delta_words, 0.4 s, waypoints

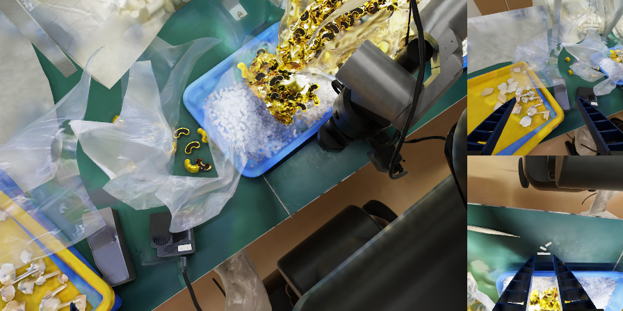R 196 865 219, 0 100 0, -76 0 -65, 30. L -267 654 -99, -22 57 79, 96 -2 28, 102. Camera 895, 0 98 20, 100 0 0

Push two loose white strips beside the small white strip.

R right 4 up 79 away 37 tipaway 0 close 1
